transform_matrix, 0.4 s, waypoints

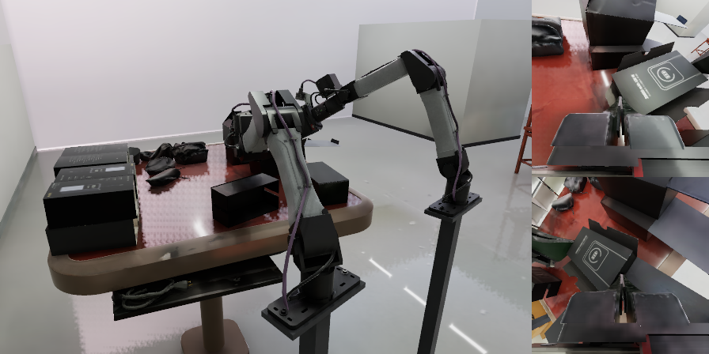R 530 -194 124, 72 43 -54, 33 -90 -27, 0. L 570 -9 88, 71 -68 -20, -63 -74 24, 0. Camera -371 769 469, 70 -62 -36, -67 -74 -1
right matrix: 0.605 0.334 0.722 0.530 -0.014 -0.903 0.429 -0.194 0.796 -0.270 -0.542 0.124; gripper: 0.000
left matrix: 0.307 -0.633 0.711 0.570 0.047 -0.736 -0.675 -0.009 0.951 0.240 -0.196 0.088; gripper: 0.000

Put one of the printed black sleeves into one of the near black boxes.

right matrix: 0.610 0.293 0.736 0.533 -0.015 -0.925 0.381 -0.215 0.792 -0.243 -0.560 0.126
left matrix: 0.300 -0.633 0.714 0.572 0.050 -0.737 -0.674 0.002 0.953 0.237 -0.189 0.116
